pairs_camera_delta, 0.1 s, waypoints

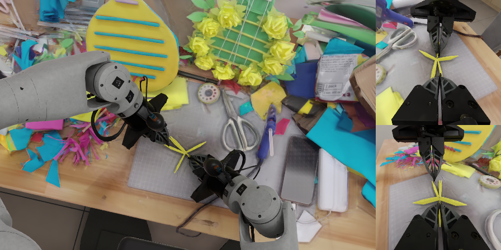R 6 79 1064, -60 -38 71, 68 -71 20, 1. L -49 41 1057, 47 53 70, -57 80 -22, 0. Camera 1058, 0 -27 -96

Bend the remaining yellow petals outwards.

R: position x=+0 y=+0 z=+0 rotation rx=+0.0 ry=+0.5 rz=+0.1 grip=-1 | L: position x=+9 y=-7 z=+0 rotation rx=-7.2 ry=-7.5 rz=-5.2
